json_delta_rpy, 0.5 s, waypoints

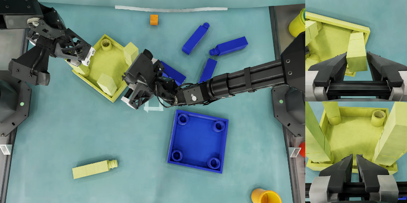R 83 80 40, 45 70 -55, 84 -54 0, 4. L 112 219 115, 0 -1 -100, 38 93 -1, 31. Camera -131 7 668, 21 -1 -98, 0 -100 1

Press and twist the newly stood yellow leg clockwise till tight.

{"right": {"position": {"x": 0.9, "y": -5.8, "z": -9.8}, "rotation": {"roll": -1.5, "pitch": 0.2, "yaw": -0.2}}, "left": {"position": {"x": 0.3, "y": 1.3, "z": -1.9}, "rotation": {"roll": 2.5, "pitch": 0.9, "yaw": 5.2}, "grip": 0.70}}
